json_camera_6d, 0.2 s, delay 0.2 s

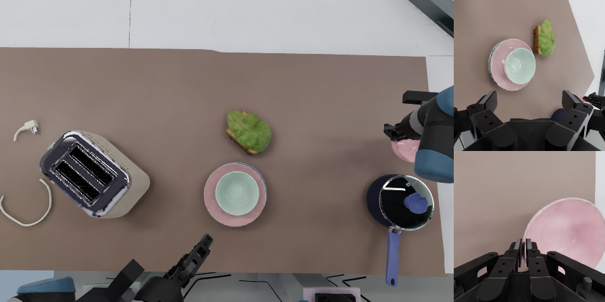R 520 -43 767, 20 19 96, 97 13 -22, 6. L -62 204 518, 38 -34 86, 55 -67 -50, 85. Camera 875, 1 -15 -99
{"right": {"position": [0.520, -0.043, 0.767], "rotation": [0.172, -0.972, 0.161, 0.965, 0.134, -0.224], "gripper": 0.006}, "left": {"position": [-0.062, 0.204, 0.518], "rotation": [-0.742, -0.667, 0.065, 0.554, -0.665, -0.501], "gripper": 0.085}}

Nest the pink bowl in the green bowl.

{"right": {"position": [0.419, -0.063, 0.693], "rotation": [0.682, -0.722, 0.117, 0.716, 0.626, -0.310], "gripper": 0.000}, "left": {"position": [-0.062, 0.204, 0.518], "rotation": [-0.742, -0.667, 0.065, 0.554, -0.665, -0.501], "gripper": 0.085}}
